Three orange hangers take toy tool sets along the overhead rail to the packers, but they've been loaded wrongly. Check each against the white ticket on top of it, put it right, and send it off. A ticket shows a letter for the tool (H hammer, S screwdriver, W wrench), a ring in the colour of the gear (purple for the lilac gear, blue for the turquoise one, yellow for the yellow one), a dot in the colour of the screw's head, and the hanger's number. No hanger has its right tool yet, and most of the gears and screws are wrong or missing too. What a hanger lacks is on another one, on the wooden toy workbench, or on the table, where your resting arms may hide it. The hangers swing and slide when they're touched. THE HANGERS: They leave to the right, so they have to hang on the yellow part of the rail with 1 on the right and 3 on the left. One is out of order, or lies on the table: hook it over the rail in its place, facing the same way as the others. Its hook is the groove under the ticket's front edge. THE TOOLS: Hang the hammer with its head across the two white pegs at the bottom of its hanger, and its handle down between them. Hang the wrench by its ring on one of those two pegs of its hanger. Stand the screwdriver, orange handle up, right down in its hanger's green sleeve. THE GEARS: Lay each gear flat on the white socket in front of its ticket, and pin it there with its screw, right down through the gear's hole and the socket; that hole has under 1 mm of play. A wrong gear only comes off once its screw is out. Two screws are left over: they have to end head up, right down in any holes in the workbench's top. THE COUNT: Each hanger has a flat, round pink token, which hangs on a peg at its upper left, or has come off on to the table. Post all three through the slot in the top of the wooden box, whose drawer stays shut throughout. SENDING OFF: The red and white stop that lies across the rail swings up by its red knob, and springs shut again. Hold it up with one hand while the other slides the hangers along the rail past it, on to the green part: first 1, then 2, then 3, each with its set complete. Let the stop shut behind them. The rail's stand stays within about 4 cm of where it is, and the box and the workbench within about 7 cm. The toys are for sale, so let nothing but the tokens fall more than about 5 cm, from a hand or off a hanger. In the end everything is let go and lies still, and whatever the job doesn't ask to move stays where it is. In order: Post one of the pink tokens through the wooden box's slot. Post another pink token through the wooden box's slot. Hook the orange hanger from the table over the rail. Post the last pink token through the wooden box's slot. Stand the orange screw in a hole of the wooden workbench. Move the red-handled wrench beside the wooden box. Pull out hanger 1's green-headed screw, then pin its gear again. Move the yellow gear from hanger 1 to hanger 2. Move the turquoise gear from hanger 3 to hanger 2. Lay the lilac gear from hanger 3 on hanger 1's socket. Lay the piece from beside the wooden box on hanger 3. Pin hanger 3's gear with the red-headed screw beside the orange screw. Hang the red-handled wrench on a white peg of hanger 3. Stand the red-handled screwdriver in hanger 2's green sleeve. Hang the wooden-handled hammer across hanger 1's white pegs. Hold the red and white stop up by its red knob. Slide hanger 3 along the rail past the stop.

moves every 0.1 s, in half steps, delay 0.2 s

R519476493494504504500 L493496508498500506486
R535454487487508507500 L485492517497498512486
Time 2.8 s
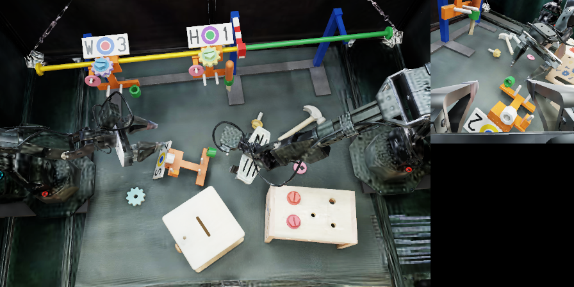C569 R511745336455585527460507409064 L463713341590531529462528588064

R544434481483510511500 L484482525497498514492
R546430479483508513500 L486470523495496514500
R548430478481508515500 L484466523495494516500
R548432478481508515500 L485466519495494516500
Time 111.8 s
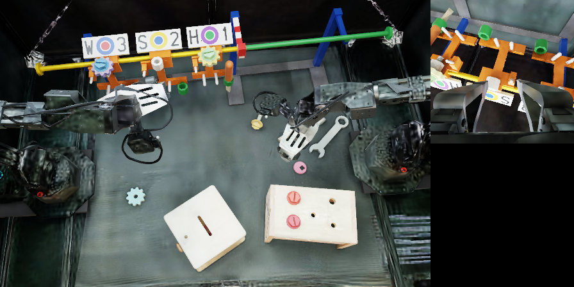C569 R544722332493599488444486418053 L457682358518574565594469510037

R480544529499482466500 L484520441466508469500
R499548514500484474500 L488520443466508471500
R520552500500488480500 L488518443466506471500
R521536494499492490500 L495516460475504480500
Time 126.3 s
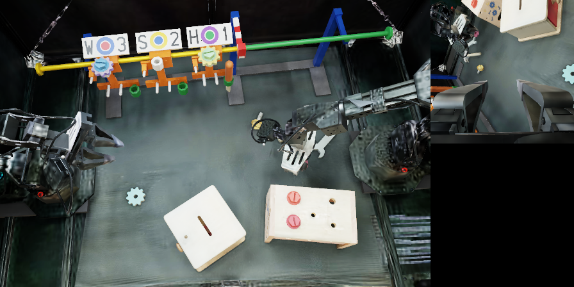C569 R556738330514599492457498410034 L443692321579561498555431546037

R435464481513482545490
R435464479513482545490
R436464477513482545490
R438466477513482543490
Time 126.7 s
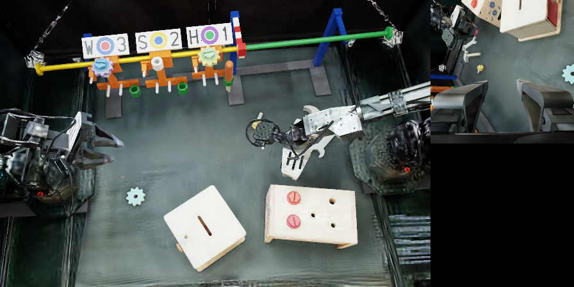C569 R544732326487599499468495405034 L443692321579561498555431546037

R438464477511482541490
R436464475511480541490
R432464473511480543490
R430462471511478543490
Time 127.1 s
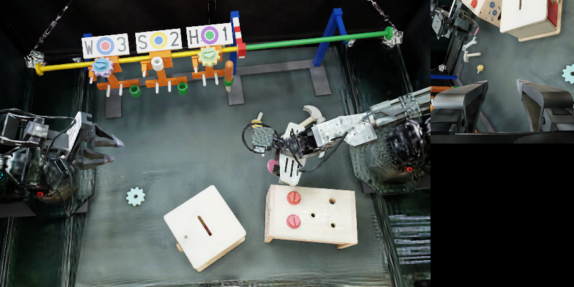C569 R533726323463593503479495402034 L443692321579561498555431546037

R432462465509476543490
R433464461507474541490
R436466449503472538490
R438470443499470536490
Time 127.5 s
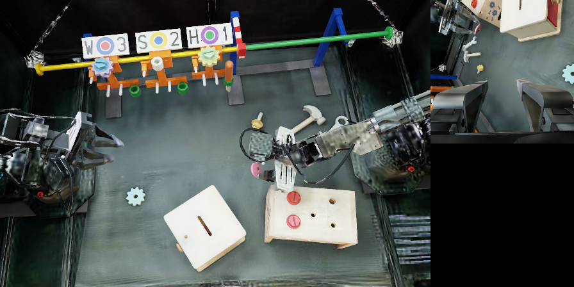C569 R521719318440580502493497400034 L443692321579561498555431546037

R459478457498478524490
R461480453496476522490
R452478444494474524490
R458478451494478522490
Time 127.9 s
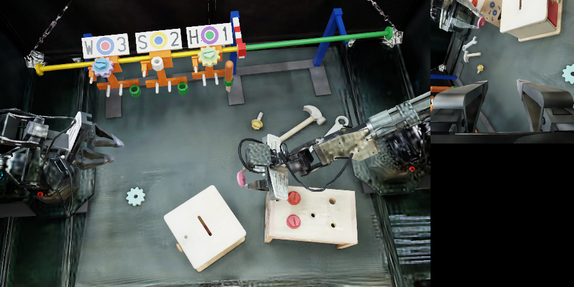C569 R513716310428569492508497400034 L443691321579561498555431546037

R454472448492476521490
R446466442490474525490
R452468448490478521490
R449466454490478523490
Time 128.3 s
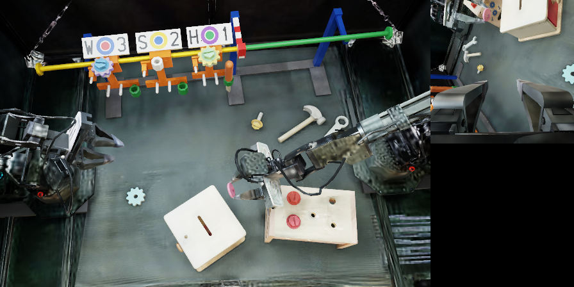C569 R505713302422559479523496403034 L443691321579561498555431546037

R443464454490474527490
R453466462492480523490
R457468465492480521490
R463468463492478521490
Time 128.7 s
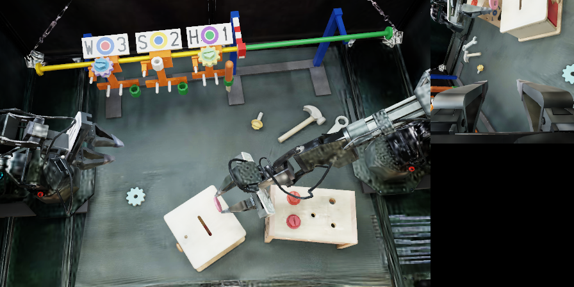C569 R497709294419547465537495407034 L443691321579561498555431546037

R463468465492478521490
R473474480493488516490
R481488487495492512490
R487500489495492508490
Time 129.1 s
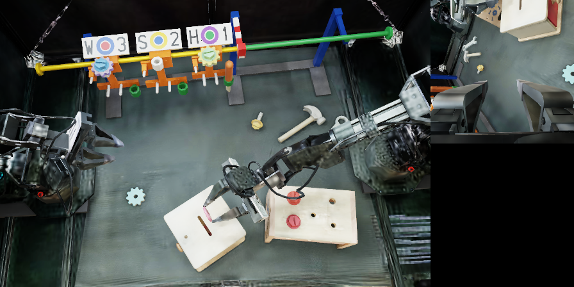C569 R492707288420538454548497412034 L443691321579561498555431546037

R489502491495494508490
R488500493495496508490
R488500495495496508490
R490502495496496506490
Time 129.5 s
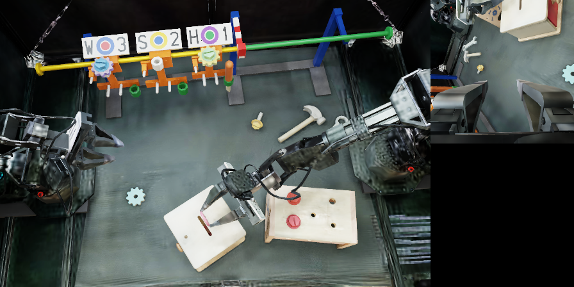C569 R491709286421535451552498415034 L443691321579561498555431546037

R490500493496496506490
R490500497496496506490
R492494499498498506490
R494488502
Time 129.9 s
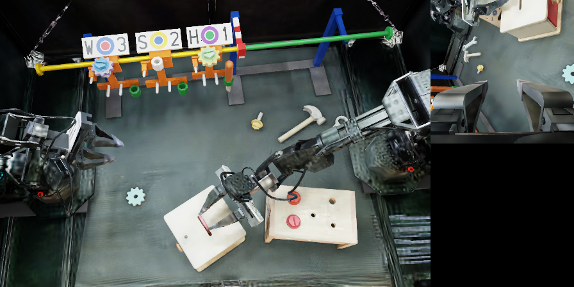C569 R491712285422534448555497416034 L443691321579561498555431546037

R494484500
R494486500
R494486500
R494486500
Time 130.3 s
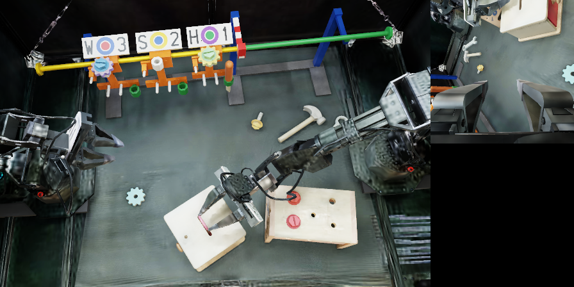C569 R491713285422533448555498416034 L443691321579561498555431546037

R494484500
R494484502
R494486500
R494486500
R494486500
R496486500
R496486502
R496490502
R496490504
R496490502
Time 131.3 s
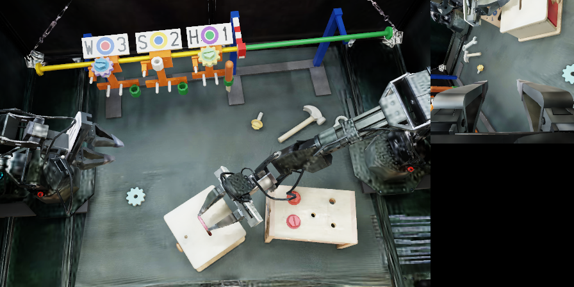C569 R490712285421532447555498416034 L443691321579561498555431546037

R498492502
R496490502
R498492502
R496490502
R498492502
R496490502
R496490502
R498492502
R498492502
R498502502
R498506504
R502514504498500502490
R502510504
R506516504
R508522507498500500490
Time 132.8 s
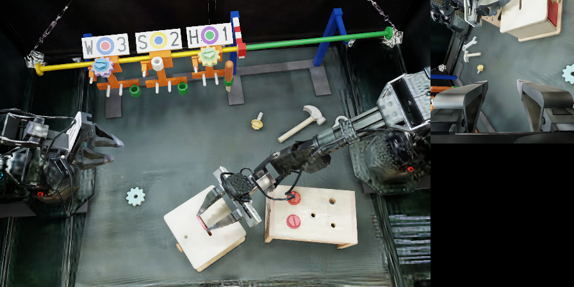C569 R489712285421530447555498417034 L443691321579561498555431546037

R508526505
R508526505
R508516505
R508512505
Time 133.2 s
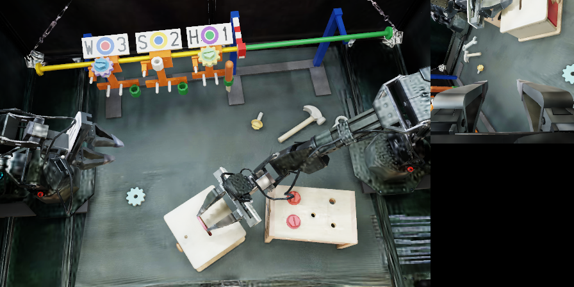C569 R490715285421529446556498417034 L443691321579561498555431546037

R508510503
R506510504
R506510504
R506508504
R506508504
R504506502
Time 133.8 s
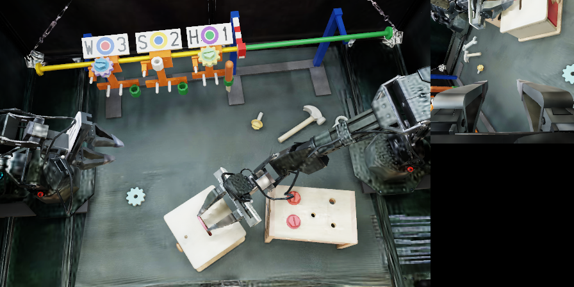C569 R490715285421529446556498417034 L443691321579561498555431546037

R502504502
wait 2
R502508500
R502514500
R502512500
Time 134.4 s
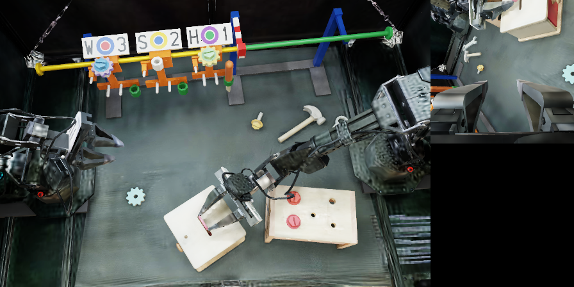C569 R490716286421530446555498417034 L443691321579561498555431546037

R502512500
R502514500
R502514502
R502514500
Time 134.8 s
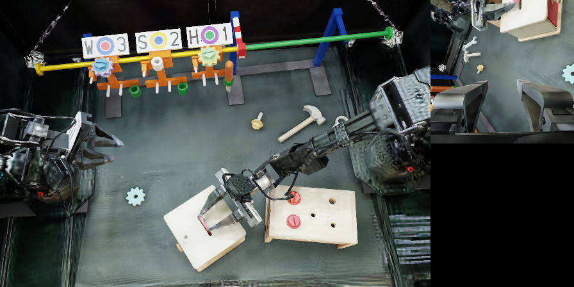C569 R491719286421530446555498417034 L443691321579561498555431546037

R500514500
R502514500
R502516500
R502516500
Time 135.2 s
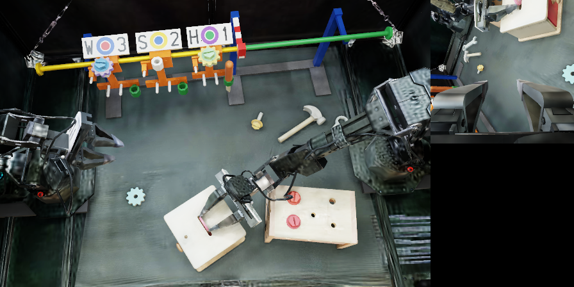C569 R491721286421529446556498417034 L443691321579561498555431546037

R504516500
R500500500500500500490
hold
hold
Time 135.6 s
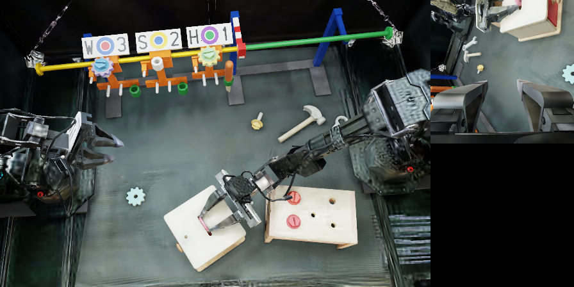C569 R490721286420528446555498417034 L443691321579561498555431546037

hold
R502502498500500500514
R500500498500500500514
R502500496500500500512
hold
R502502496
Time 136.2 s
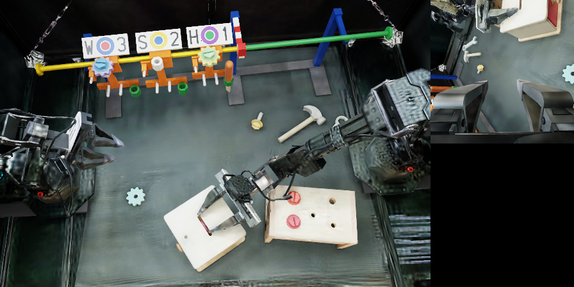C569 R490721286420528447555497416046 L443691321579561498555431546037

R502502496
R502502496
R502500496
hold
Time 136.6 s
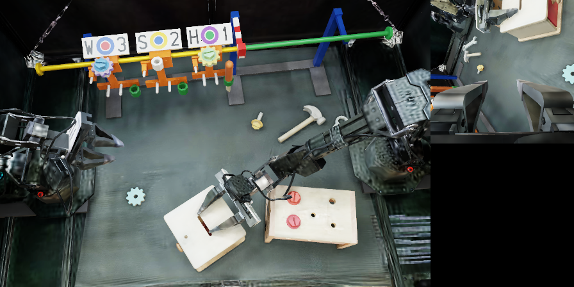C569 R490721286420528447555498416046 L443691321579561498555431546037

hold
R502500496
R502502496
R502502496
hold
R502502498
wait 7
R502502498
hold
hold
R502500496
hold
hold
hold
R510476503
R519454507
R524438522508504501500
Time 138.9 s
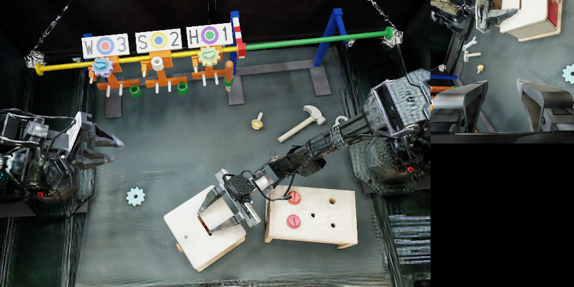C569 R491721286420529447555498417046 L443691321579561498555431546037

R523432538518510501500
R527458546530514496500
R528480550536516495500
R536496551539516491500
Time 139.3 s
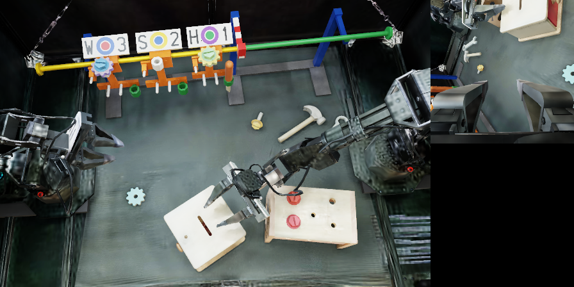C569 R496713291419535453552506415046 L443691321579561498555431546037

R540500551539514487500
R544502555539512483500
R547502562540510481500
R547498566540508481500
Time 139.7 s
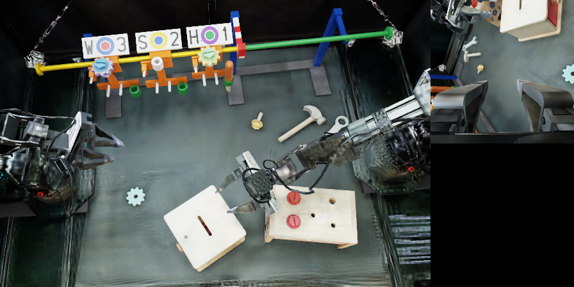C569 R503713299419551470547525416046 L443691321579561498555431546037

R545498572540506481500
R547504572538504479500
R549508574534506474500
R532508553521506482500
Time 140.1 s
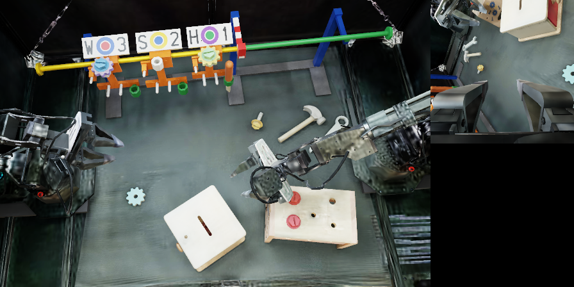C569 R512714310426566487551541424046 L443691321579561498555431546037

R536512551518504479500
R546518554520500473500
R535514545514502479500
R539518543512500477500
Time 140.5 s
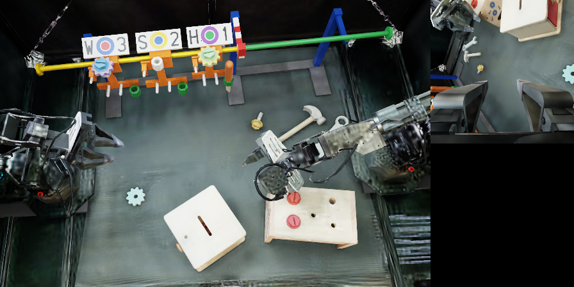C569 R520716318436577497558545432046 L443691321579561498555431546037

R551524546514496471500
R539518541510498477500
R543522543508498475500
R551526548508496469500
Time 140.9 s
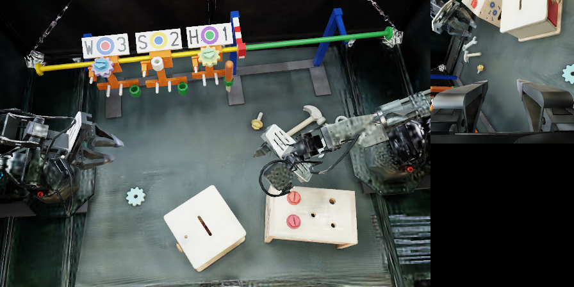C569 R528719324448586502567542439046 L443691321579561498555431546037

R543522543506498474500
R545522547506496472500
R550524550508492469500
R541522543506496472500
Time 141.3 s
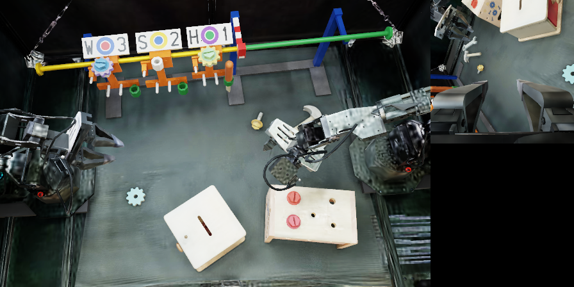C569 R535723331462592504577534446046 L443691321579561498555431546037

R545522543506496470500
R551526546507490464500
R539520539504494472500
R533516539502496474500
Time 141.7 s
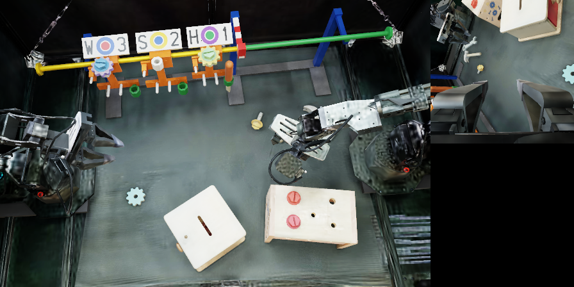C569 R544727338480598508586521454046 L443691321579561498555431546037

R531516536504492474500
R529514536504492474500
R510514533501496482500
R494516528501498488500
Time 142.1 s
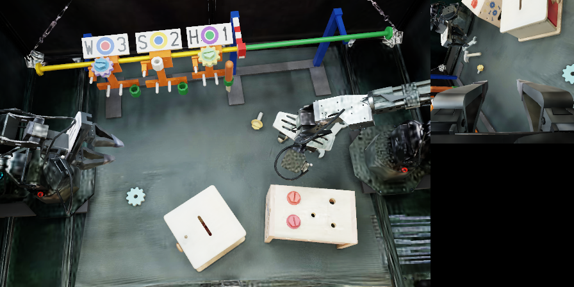C569 R551731343495599509591508460046 L443691321579561498555431546037

R486514525501500492500
R486512523
R486508521500502496500
R487508519
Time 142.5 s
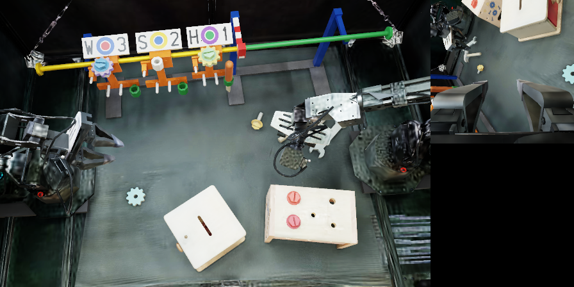C569 R551734347502600510593502463046 L443691321579561498555431546037

R486508521502500496500
R486508521
R487504517
R489500513
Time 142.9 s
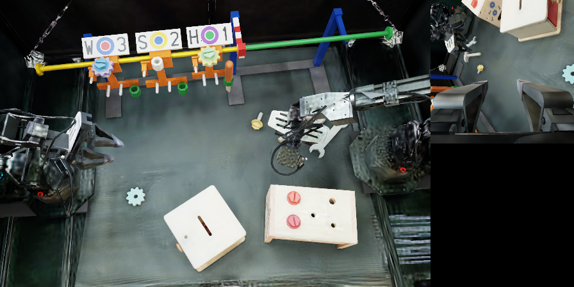C569 R551736349504599510593500464046 L443691321579561498555431546037

R489498509
R489496509
R489496509
R491496509
R491496509
R491496509
R491498509
R491496509
R493498508
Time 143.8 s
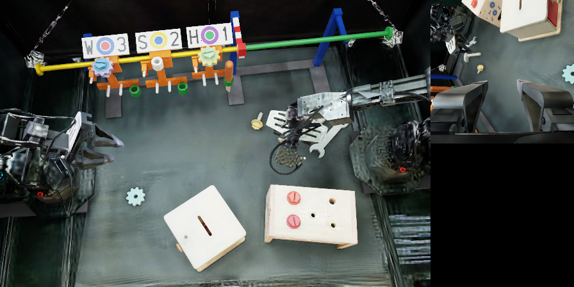C569 R550736349504599510593500464046 L443691321579561498555431546037

R494498506
R496498506
R494498506
R496498506
R494498506
R496498504
R496498506
R494498506
R494498506
R494498506
R496498506
R494498506
R496498506
R496498506
R477504514
R462510523500502498500
R450512530
R447512532
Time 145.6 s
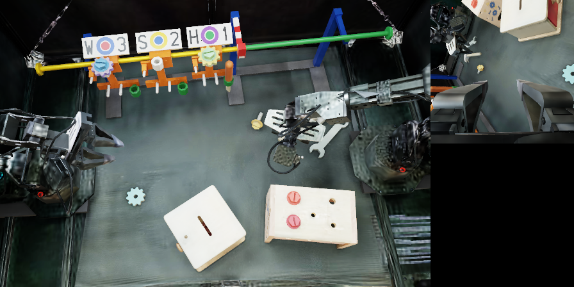C569 R547737351505599510593499464046 L443691321579561498555431546037

R447514532500504500500
R447514532
R447512532
R447512532500504500500
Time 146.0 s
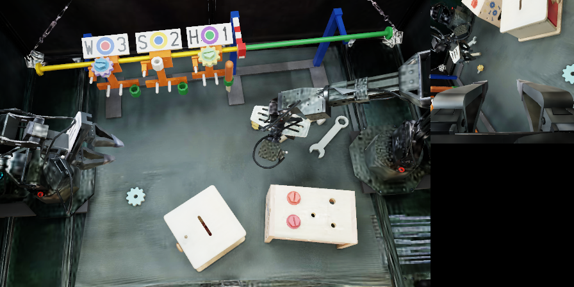C569 R539740355506599510593498463046 L443691321579561498555431546038

R447510532
R452510530
R464506523
R476510520
